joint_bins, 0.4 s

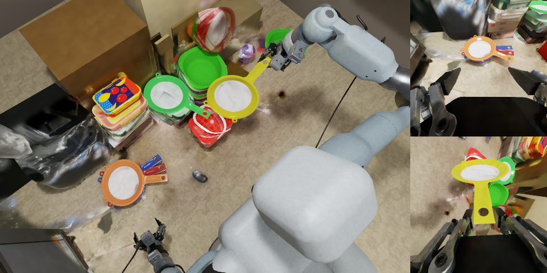R joints -1 -5 -19 107 7 12 -76, 428 -425 537, 38 17 -91, 82 39 42, 38. L joints 102 -8 7 -117 -57 -30 -36, 297 341 228, 81 -7 -58, -8 -100 0, 101. Camera 107 162 1449, 25 -22 -94, -66 -75 0

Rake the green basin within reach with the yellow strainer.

89 100 134 110 77 169 186 0 128 128 128 128 128 128 128 255
